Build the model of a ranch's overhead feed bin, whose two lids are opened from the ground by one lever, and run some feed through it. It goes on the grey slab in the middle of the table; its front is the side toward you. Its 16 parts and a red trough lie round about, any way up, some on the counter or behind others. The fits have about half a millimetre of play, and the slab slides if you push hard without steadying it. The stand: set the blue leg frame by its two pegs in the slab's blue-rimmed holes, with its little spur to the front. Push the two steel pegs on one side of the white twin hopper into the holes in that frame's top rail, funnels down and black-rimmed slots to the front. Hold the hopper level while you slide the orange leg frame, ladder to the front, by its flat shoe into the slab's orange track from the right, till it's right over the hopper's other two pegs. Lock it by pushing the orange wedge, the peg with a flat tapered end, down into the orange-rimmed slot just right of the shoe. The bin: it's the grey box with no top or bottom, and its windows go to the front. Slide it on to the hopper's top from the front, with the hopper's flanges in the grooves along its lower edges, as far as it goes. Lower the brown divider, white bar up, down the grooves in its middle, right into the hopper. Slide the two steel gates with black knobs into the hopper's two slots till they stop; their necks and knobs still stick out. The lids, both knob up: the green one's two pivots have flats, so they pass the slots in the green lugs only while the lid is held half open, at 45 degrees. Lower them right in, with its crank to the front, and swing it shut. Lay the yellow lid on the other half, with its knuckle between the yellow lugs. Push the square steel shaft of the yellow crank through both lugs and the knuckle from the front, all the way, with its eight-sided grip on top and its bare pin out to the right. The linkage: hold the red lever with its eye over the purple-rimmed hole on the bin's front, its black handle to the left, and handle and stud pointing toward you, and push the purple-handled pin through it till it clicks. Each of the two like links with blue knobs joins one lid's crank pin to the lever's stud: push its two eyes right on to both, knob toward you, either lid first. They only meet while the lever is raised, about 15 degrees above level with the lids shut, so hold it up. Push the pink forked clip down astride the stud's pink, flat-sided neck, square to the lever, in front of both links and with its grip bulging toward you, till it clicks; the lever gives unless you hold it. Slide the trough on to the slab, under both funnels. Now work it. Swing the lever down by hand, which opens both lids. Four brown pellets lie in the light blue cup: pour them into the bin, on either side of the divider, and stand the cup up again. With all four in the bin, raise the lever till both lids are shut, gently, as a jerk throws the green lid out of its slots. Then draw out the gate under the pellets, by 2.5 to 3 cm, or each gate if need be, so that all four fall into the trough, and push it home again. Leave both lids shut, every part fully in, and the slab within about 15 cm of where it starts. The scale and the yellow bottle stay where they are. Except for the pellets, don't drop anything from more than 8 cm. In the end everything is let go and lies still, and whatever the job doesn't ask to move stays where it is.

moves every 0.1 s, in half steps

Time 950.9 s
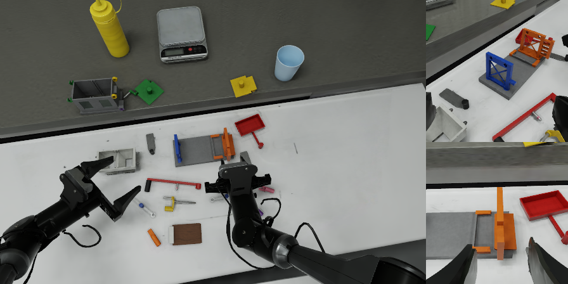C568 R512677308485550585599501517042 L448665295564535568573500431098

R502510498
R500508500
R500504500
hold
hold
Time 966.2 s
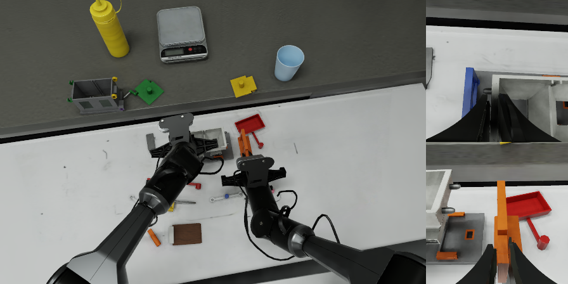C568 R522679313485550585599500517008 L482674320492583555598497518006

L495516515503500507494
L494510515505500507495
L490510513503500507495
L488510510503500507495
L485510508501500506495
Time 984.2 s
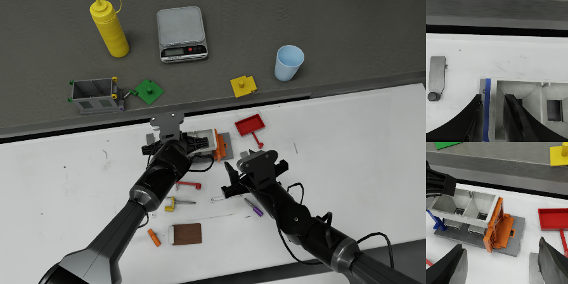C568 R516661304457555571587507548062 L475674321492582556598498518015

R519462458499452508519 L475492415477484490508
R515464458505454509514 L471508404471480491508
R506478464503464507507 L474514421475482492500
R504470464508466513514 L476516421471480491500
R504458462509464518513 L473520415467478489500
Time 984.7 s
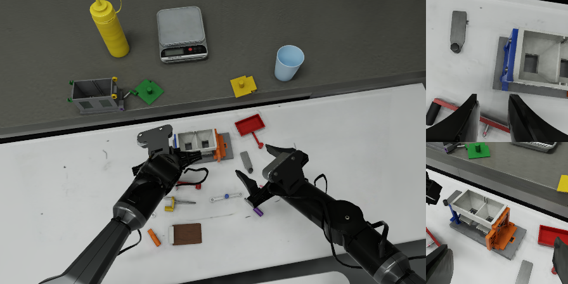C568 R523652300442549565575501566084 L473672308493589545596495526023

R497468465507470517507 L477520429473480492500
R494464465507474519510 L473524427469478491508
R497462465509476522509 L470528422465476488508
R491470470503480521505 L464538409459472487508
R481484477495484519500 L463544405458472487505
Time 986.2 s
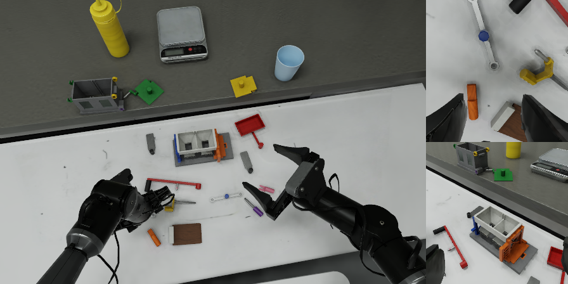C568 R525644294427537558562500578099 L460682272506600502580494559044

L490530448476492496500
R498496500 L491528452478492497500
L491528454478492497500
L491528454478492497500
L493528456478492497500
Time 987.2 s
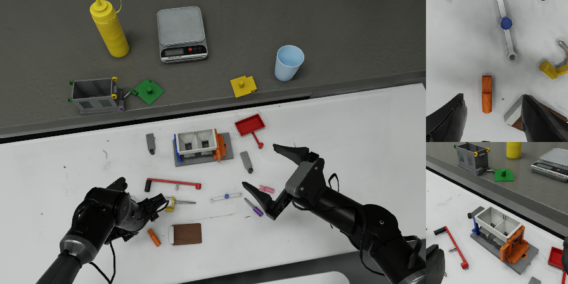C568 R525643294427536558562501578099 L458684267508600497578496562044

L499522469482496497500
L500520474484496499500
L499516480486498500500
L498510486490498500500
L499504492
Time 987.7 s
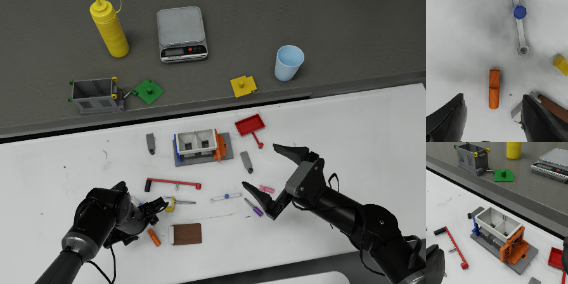C568 R525643294427536558562501578099 L458686264509599491577499563044

L501502496
hold
hold
hold
hold
L502516498502500500487
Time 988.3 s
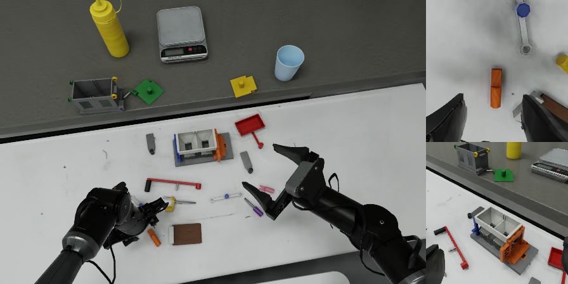C568 R525643294427536558562501578099 L458686264508599490577500563041

L505534497502500500487
L505546497502498500493
L506546501
L508532503
L507526505
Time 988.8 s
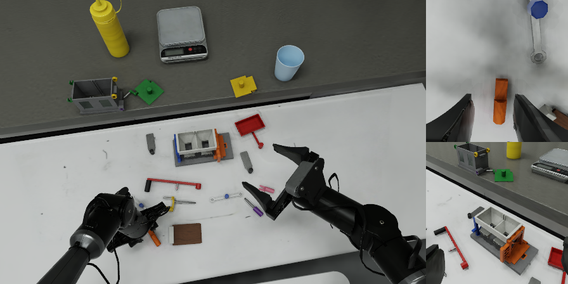C568 R525643294427536558562501578099 L458694263508599489576501564032

L507524505
L508524503
L508516503
L506514503
L506516503
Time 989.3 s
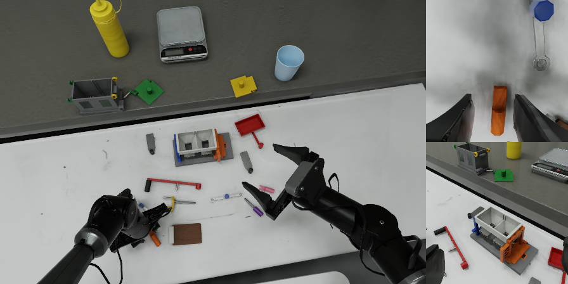C568 R525643294427536558562501578099 L458697262508599489576501565032

L506518503
L506516503
L506514503
L506510503
L506506503
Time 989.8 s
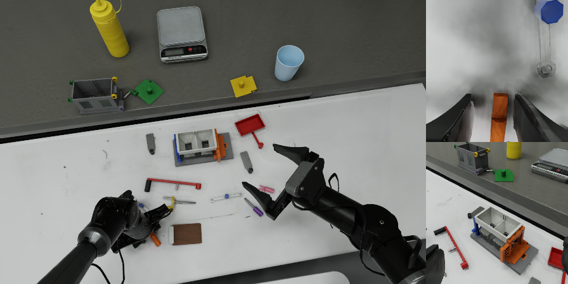C568 R525643294427536558562501578099 L459700262508599489576501565032

L506502503
L506502503
L506502503
L504502503
hold
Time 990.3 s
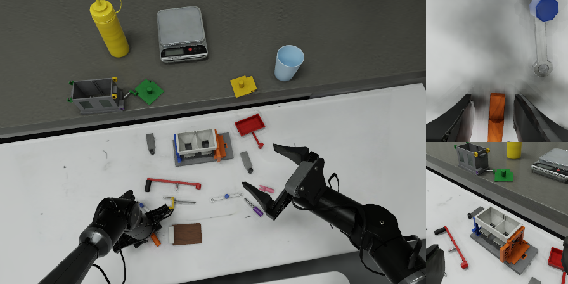C568 R525643294427536558562501578099 L459700263508599490576500565032

hold
hold
L500500500500500500468
L500500500500500500468
L500500500500500500483
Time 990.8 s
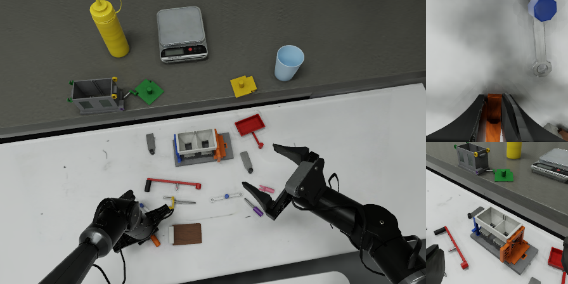C568 R525643294427536558562501578099 L459700263508599491576500564011

L500500500500500500489
L500500500500500500489
L500500500500500500489
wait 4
R494498489493504507494 L500490500
R485496477484508514494 L500478500
R484494473473514520488 L500464500
R488494472468520525491 L502452502502500498490
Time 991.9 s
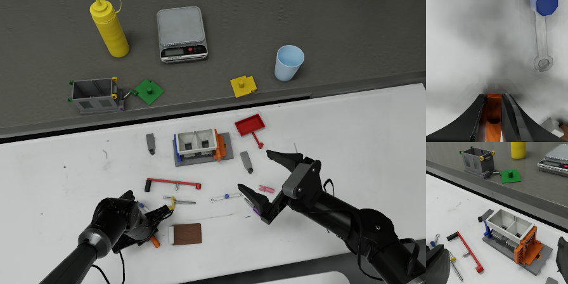C568 R522642292426536556563510577090 L459699262508599490577500564011

R494498475463524527488 L511444508517500497490
R498500477464524525491 L518442513529500495490
R499502480464526525487 L524444514538498492490
R499504482466524525491 L524448516542496491490
R501504484468526523488 L525450520546494489490
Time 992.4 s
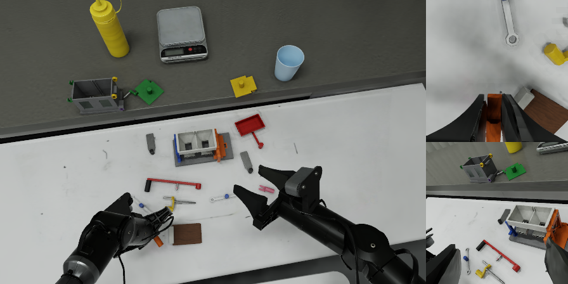C568 R518640285426536557567544560068 L463688263513599509577484562011

R502504486468526523491 L526448524549492486490
R504502488468526525487 L526448524549492484490
R506502489470526524491 L526448526550492482490
R506504491470526524489 L528446529550490480490
R506502491470526524493 L529444533550490478490
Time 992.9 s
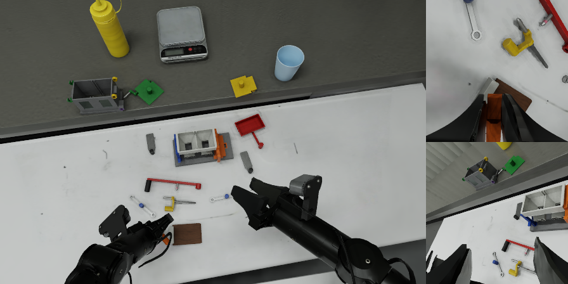C568 R515639281427535559562569536050 L468681264522591536571460558011

R507502493470526524500 L531440535550490476490
R507502493472526524500 L531438535551492474490
R507504493472524524500 L530434537551492472490
R506504491472524524500 L530430537551492470490
R506502491474522524500 L532426538550492467490
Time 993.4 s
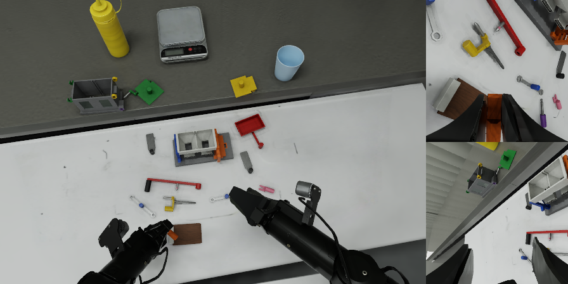C568 R513638278429535561550586510048 L473674265531576557562439549011

R505500493476522524500 L534422538550492464490
R505500493480522523500 L537418536551492462490
R505498495480522523500 L537412536551494460490
R507496495480522523500 L537408536549494457490
R507494497482522523500 L539404535549496457490
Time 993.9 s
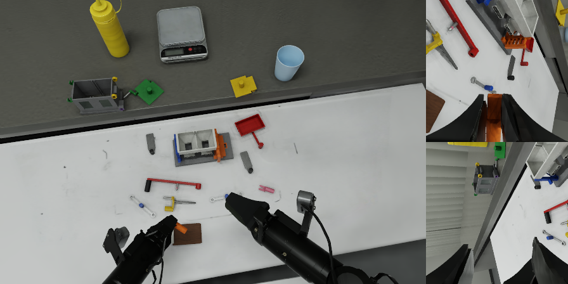C568 R510638273428534560527594479048 L479665268542552575542416534011

R508494499482524523500 L541398533549498457490
R508494499482524523500 L542394531550498455490
R506492499484524524500 L542394531548500455490
R506492499486522524500 L542392529548500453490
R506492501486522524500 L541390525546502453490
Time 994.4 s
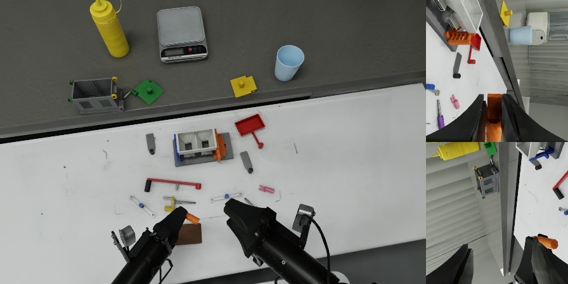C568 R508637268428532562501589455048 L486654272550524583520403516011

R506492503491520521500 L539392520543504456490
R505492505498516514500 L532400515538504464490
R505492507502514511500 L530406513535504469490
R503492507505512507500 L528408513535504471490
R503494509507512505500 L524408512535504473490
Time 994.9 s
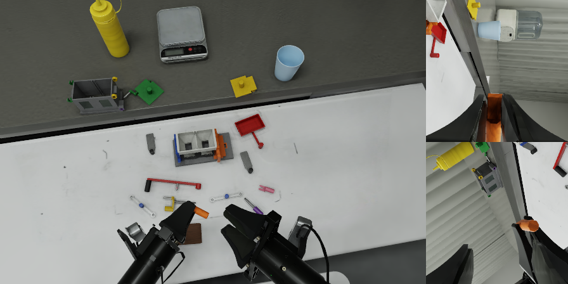C568 R507636265428531562484580442048 L491647274553508584505400506011

R504494511510512504500 L520412511532502475490
R506492513512510502500 L519416509530502478490
R504490511512510504500 L515424506527502482490
R503488509512510504500 L511430508525502484490
R501488506509510506500 L509434508525502484490
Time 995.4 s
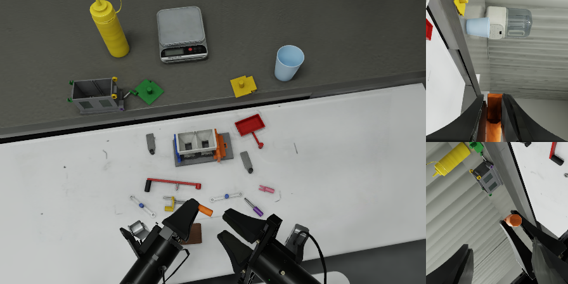C568 R506636263428530562475573436048 L492644274554503584502400502011

R502486511514508502500 L507436507523500483490
R505486517516508499500 L507434507525500486490
R507486519521508495500 L505434505525500486490
R509486522523506494500 L503444505522500487490
R509486522523506494500 L502460500516500490490
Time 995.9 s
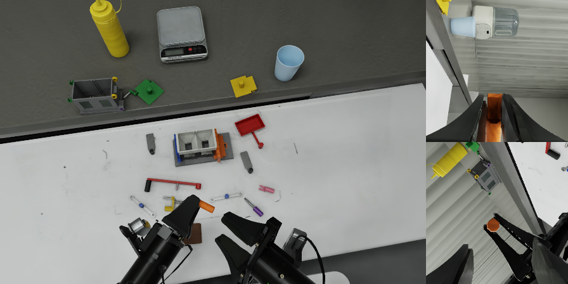C568 R505636262427530562473570434048 L493639275554495584497400496011

R509486522523506494500 L502474500511500494490
R507488519521506495500 L500484500507500497490
R506492513515504496500 L500492500
R505496509511502498500
R501500504
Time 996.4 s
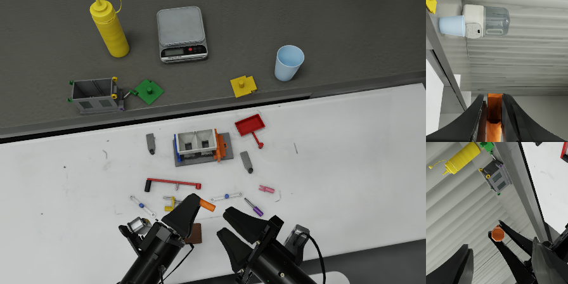C568 R506634264429526566473576441048 L494636275554490583495400492011

R502500502
hold
hold
hold
R494502509500500500485
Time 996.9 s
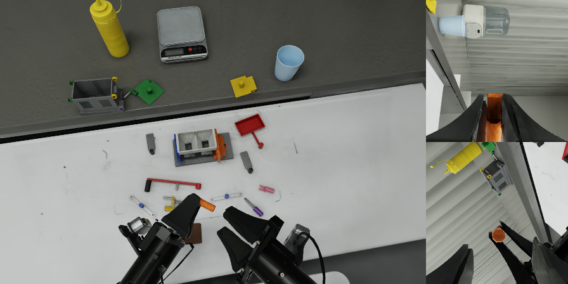C568 R506634265430525566473577442045 L494636275554490583495400492011

R487504518500500502485
R478506521500498502492
R473504518
R478498511
R480492509
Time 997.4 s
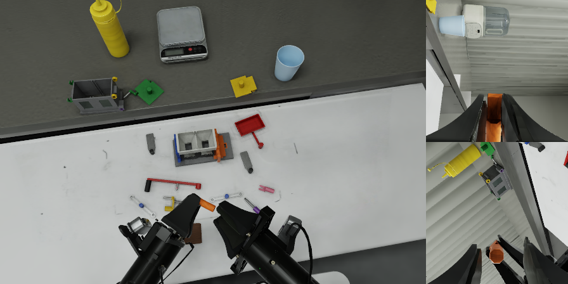C568 R504637269430526567474577442034 L494636275554490583495400492011

R482488509499498506500
R482488511499500506500
R484488512499500506500
R484486512499500506500
R489484508501500506500
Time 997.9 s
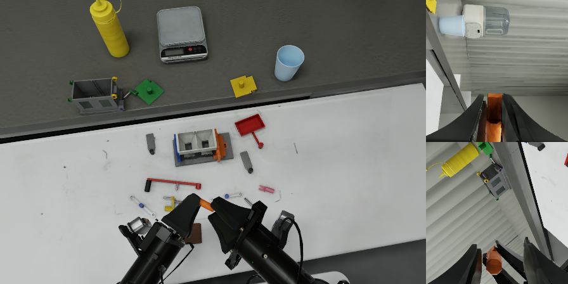C568 R501639271430526566475577442034 L494636275554490583495400492011

R491482509501500506500
R491482509499500506500
R493482507499502508500
R495480503499502508500
R499480504501502508500
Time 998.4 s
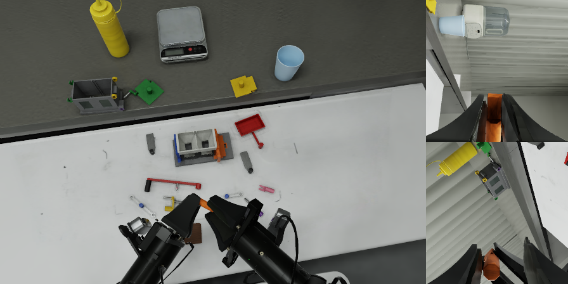C568 R499639271429526565475577441034 L494636275554490583495400492011

R499478504501502506500
R501480504501502506500
R501480504499504506500
R501484504499504506500
R502486502
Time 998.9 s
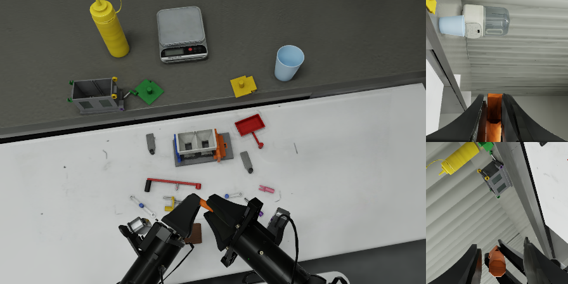C568 R499638272429525566473577441034 L494636275554490583495400492011

R502492500
R502492500
R502494500
R502496500
hold
hold
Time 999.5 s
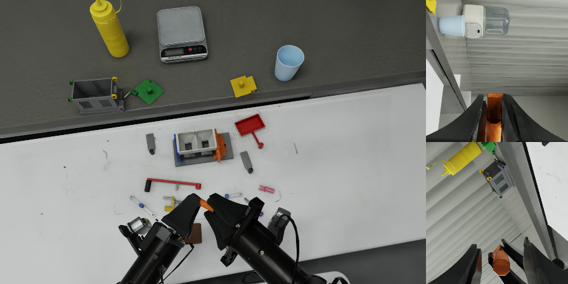C568 R499637272429525566472576442034 L494636275554490583495400492011

hold
R500498498500498500467
R500500500500498500467
R500502500500500498481
R500502500500500498489
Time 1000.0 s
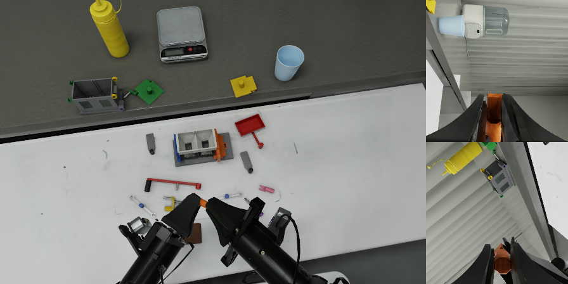C568 R499637272429524566472576442012 L494636275554490583495401491011

R500502500500500498489
R500502500500500500489
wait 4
R506512515506500489490 L500502500498500500514
R511524532512500478490 L500502500498500500512
R517534547518498466490 L493502491500500500509
R514542549519494458490 L489504482
R511546546519488454490 L480508471
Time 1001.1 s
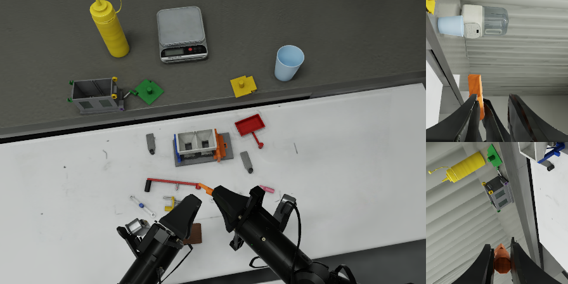C568 R502640279433528568483584448012 L493635275554490583495401491022

R511542544519486454490 L476512462
R509536542519484456490 L470512471502500511509
R510534540519484458490 L464512482505500519509
R510532540519484458490 L468514499507502532515
R510530540517482458490 L475518506509504542511
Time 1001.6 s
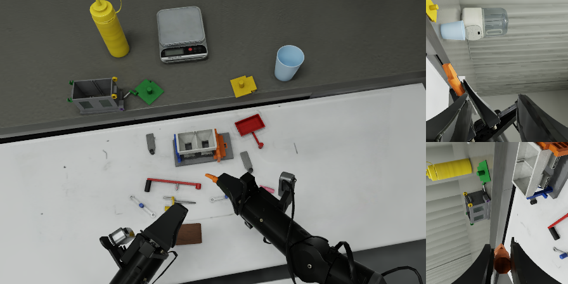C568 R505648287436539566515591460012 L487635270555490583501401487037

R510528538517482460490 L480522511509504546516
R510526536517480460490 L480520513509504544512
R512526536514480462490 L481514515511504544516
R512524536514478462490 L481510515511502542511
R511522534512478463490 L481508517509502542516
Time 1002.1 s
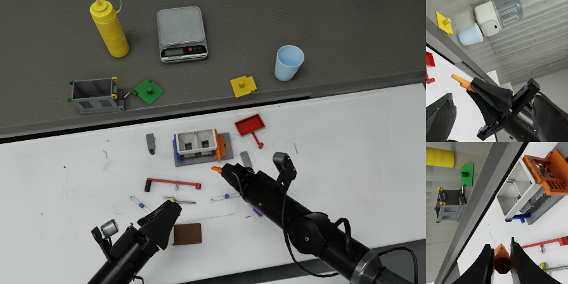C568 R508654295439551561549584478012 L482638272560502580535410476066

R511522534512478465490 L479510517509500542512
R511520534512476465490 L477510519509500542517
R511520534511476467490 L477512519510500540511
R511516534511476469490 L474510520508498540516
R511514534511476469490 L474510520508498540511
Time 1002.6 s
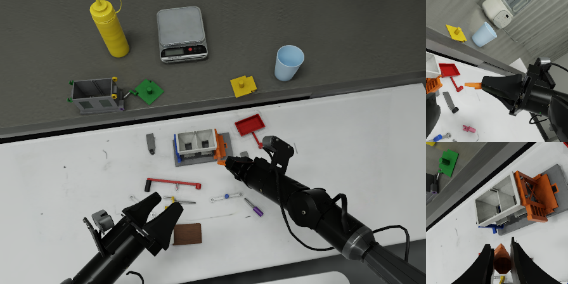C568 R511660302443562554572569497012 L479638274561513578560428465093

R509512534511474471490 L472510522508496540508
R509512534509472471490 L472512522508494540500
R509512532508472473490 L470512524508494540500
R509510532508472473490 L466512525509494542500
R507510532508472475490 L463512527509494542500
